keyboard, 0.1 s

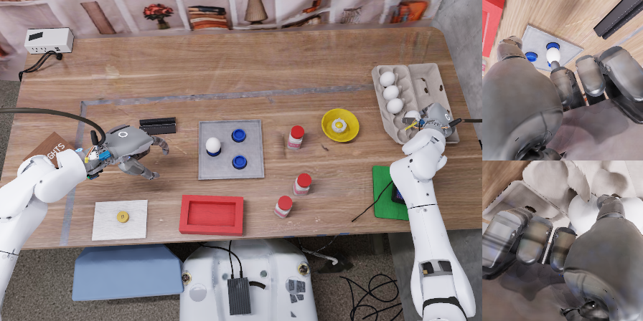R 524 988 538, -12 94 32, -93 0 -36, 40, tips -53 -139 232, -50 -190 233, -19 -137 131, 1 -142 128, 18 -151 119. L -214 881 346, 17 98 -5, 25 0 97, 54, tips -84 133 223, -84 198 223, -42 139 132, -21 145 131, -2 149 119. Camera 1036, 0 93 37, 100 0 0

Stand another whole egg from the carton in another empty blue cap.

R> r2 w1 x9 L> z2
